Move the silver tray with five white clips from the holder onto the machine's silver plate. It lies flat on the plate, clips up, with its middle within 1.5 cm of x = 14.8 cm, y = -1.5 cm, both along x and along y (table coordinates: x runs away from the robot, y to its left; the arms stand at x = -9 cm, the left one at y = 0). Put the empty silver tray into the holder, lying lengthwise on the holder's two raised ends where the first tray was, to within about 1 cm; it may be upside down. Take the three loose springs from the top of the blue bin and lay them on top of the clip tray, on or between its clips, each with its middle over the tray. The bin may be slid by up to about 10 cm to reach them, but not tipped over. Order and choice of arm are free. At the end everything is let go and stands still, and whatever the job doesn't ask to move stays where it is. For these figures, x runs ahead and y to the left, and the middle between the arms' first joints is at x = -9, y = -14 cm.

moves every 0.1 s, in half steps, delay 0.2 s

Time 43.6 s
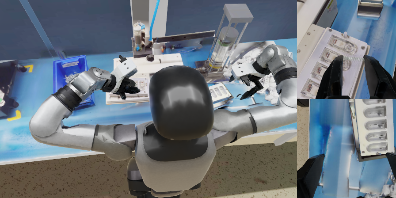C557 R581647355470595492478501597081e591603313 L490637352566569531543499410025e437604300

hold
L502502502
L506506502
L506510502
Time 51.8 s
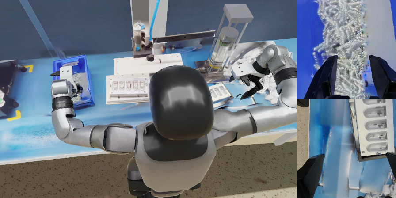C557 R581647355470595492478501597081e591603313 L418673374491582556599500516040e437634311

L502516496498498500495
L500510498498498500495
L500508496498500500495
L502506496498500498495
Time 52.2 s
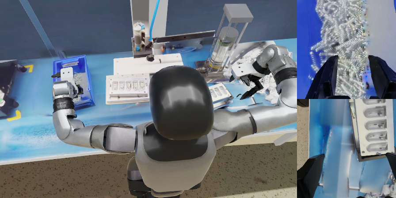C557 R581647355470595492478501597081e591603313 L418675374490582556599501517036e437635311

L500504498498500500495
L500504498498500500495
L500504498498500500495
L502504498500500500495
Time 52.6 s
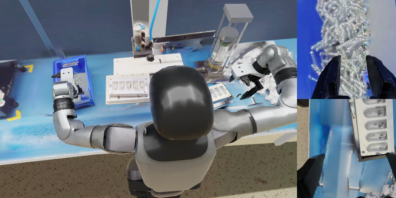C557 R581647355470595492478501597081e591603313 L418675374490583556599501517028e437636311

L502502498500500498495
L502502500500500498495
L502502500500500498495
L500502500500500500495
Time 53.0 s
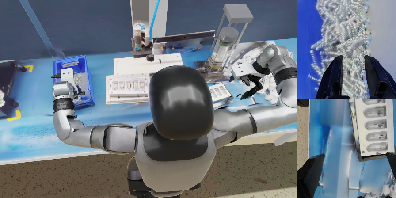C557 R581647355470595492478501597081e591603313 L418675374490582556599501517025e437636311

L502502500500500500508
hold
hold
hold
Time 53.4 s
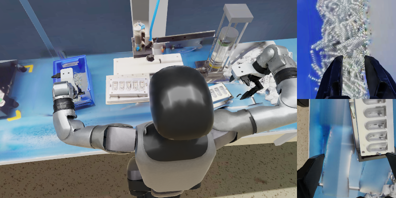C557 R581647355470595492478501597081e591603313 L418675374490582556598501517025e437636311

L502478498
L502454498
L502420500514508501500
L500394504530514504500
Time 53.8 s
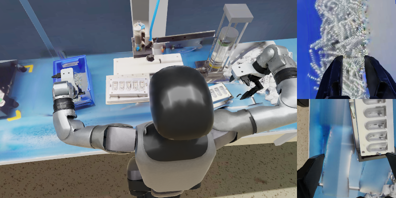C557 R581647355470595492478501597081e591603313 L419673373491583555599500517025e437634309

L506384504540520504500
L512376509546522502500
L522380501544526500500
L532388494542532500500
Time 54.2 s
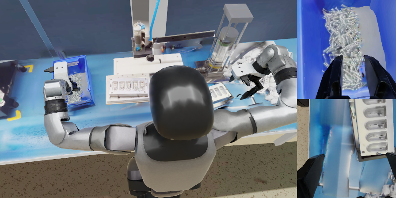C557 R581647355470595492478501597081e591603313 L418657372495573568600499508025e434630304

L547408480534538500500
L553418473528542499500
L558432463522544501500
L562444459518544501500
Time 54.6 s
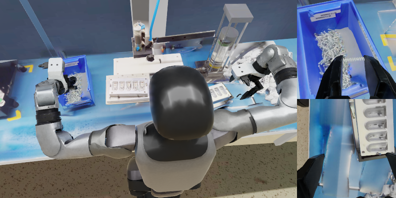C557 R581647355470595492478501597081e591603313 L426644369513560579599496487025e434628295

L539460474514528503500
L540464472512528501500
L548468464510534499500
L536478472508526500500
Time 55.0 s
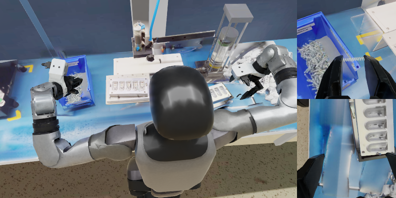C557 R581647355470595492478501597081e591603313 L435637363531553579594497465025e434628290

L541476474508528502500
L554478471506534502500
L568482467504542504500
L574484472502544506500
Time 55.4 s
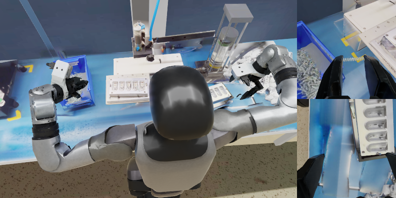C557 R581647355470595492478501597081e591603313 L444634357546551573585498447025e434628288

L577490480497546510500
L581494486493546512500
L583500492491544512500
L584504496489542511500
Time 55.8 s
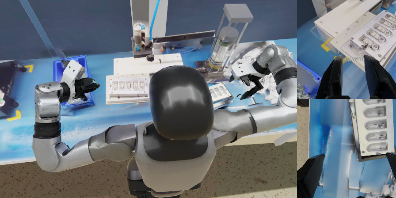C557 R581647355470595492478501597081e591603313 L460631353563555555565502424025e434624290

L582506498489542511500
L578508498489540511500
L550506499492526506500
L542504502494520504500
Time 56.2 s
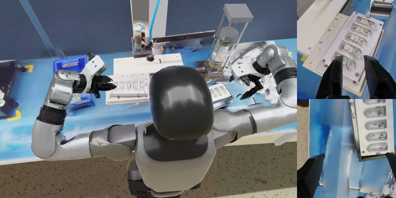C557 R581647355470595492478501597081e591603313 L473632352569564535544503410025e434617295

L540502504496518502500
L542500506496518504500
L534498506498514500500
L518496507498506498500
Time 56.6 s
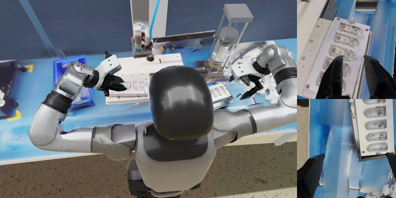C557 R581647355470595492478501597081e591603313 L482634351569569521530500404025e436608298

L510502507
L506508508502498498500
L506510506
L506508506
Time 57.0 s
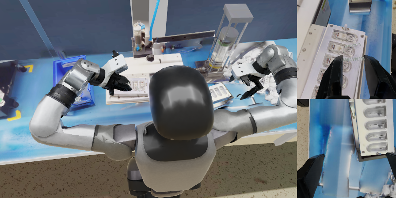C557 R581647355470595492478501597081e591603313 L484635351570569519527499404025e437604300

L504506506
L504508506500500500500
L504508506
L504506506
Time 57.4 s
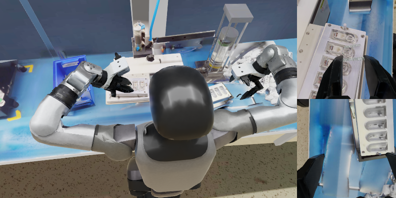C557 R581647355470595492478501597081e591603313 L485637351570569519527499404025e437604300

L502500508
L500498506
L498496508
L498496508
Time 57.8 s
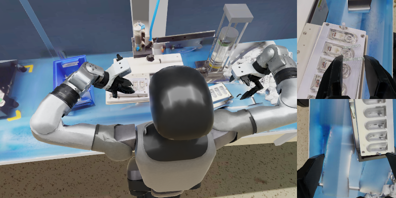C557 R581647355470595492478501597081e591603313 L486638351570569518526499403025e438603301

L498496508
L498496506
L498498504
hold
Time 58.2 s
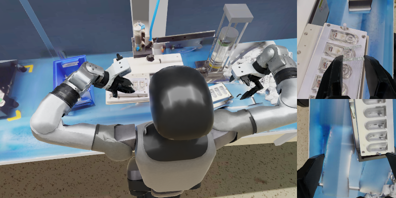C557 R581647355470595492478501597081e591603313 L486638352570569519526499404025e438603301

hold
hold
hold
L500504500
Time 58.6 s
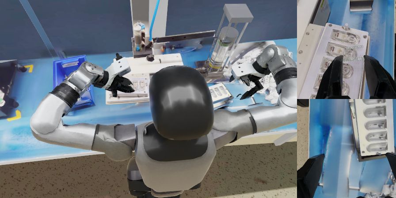C557 R581647355470595492478501597081e591603313 L486638352570569519527499404025e438603301

L500508500
L502512498
L502512498
L502508498502502500515
L500504500502502500515
L500502498500500500509
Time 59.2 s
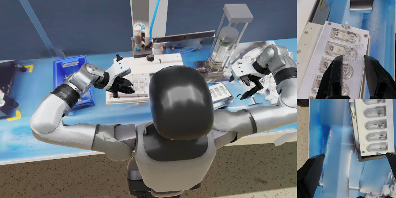C557 R581647355470595492478501597081e591603313 L486639352570568519527499404031e438603301

hold
hold
hold
hold
